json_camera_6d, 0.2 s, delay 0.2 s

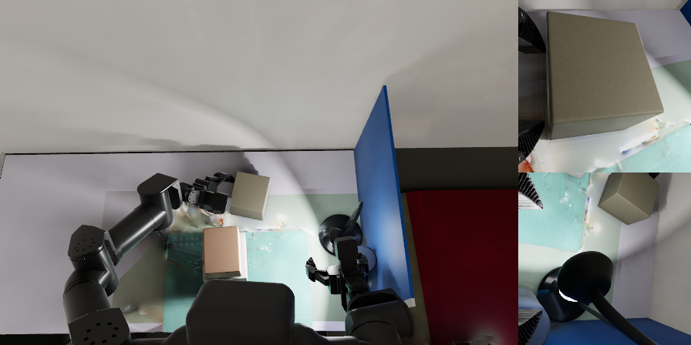R 197 231 1252, -10 -24 97, 99 -15 6, 105. L -100 69 1487, 51 6 86, -22 97 7, 76. Camera 1456, -1 -37 -93
{"right": {"position": [0.197, 0.231, 1.252], "rotation": [-0.126, -0.960, -0.250, 0.987, -0.146, 0.063], "gripper": 0.105}, "left": {"position": [-0.100, 0.069, 1.487], "rotation": [0.833, 0.222, -0.508, -0.219, 0.973, 0.067], "gripper": 0.076}}

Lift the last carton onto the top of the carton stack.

{"right": {"position": [0.197, 0.231, 1.252], "rotation": [-0.126, -0.960, -0.250, 0.987, -0.146, 0.063], "gripper": 0.105}, "left": {"position": [-0.086, 0.066, 1.481], "rotation": [0.826, 0.241, -0.510, -0.240, 0.968, 0.070], "gripper": 0.075}}
